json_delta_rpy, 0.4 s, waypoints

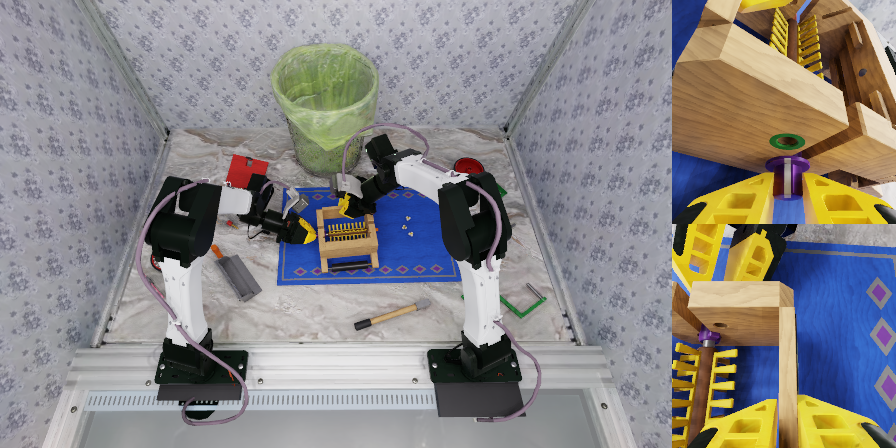R 391 -18 68, -6 70 -71, 100 9 0, 8. L 329 68 36, -17 -91 -38, -80 -10 60, 13. Camera -112 -2 853, 50 0 -87, 0 -100 -1

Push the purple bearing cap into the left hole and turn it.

{"right": {"position": {"x": -0.5, "y": -3.5, "z": 20.5}, "rotation": {"roll": 1.0, "pitch": 0.0, "yaw": 0.0}, "grip": 0.00}, "left": {"position": {"x": -3.2, "y": -0.8, "z": 19.7}, "rotation": {"roll": -5.1, "pitch": 22.7, "yaw": -0.2}, "grip": 0.00}}
